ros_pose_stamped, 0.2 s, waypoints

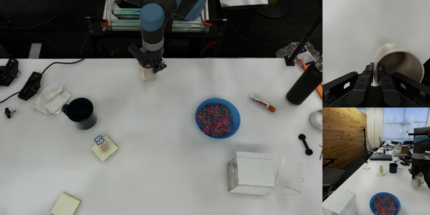R 308 -10 120, 0 0 -100, -77 -64 0, 7. Camera 964 19 1060, -45 0 -89, 0 100 0
pose: {position: {x: 0.3082, y: -0.0104, z: 0.1195}, orientation: {x: -0.906, y: 0.424, z: 0.000, w: 0.001}}
gripper: {position: 0.0074}

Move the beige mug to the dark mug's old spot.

pose: {position: {x: 0.3689, y: -0.0570, z: 0.1283}, orientation: {x: -0.906, y: 0.424, z: 0.000, w: 0.001}}
gripper: {position: 0.0001}
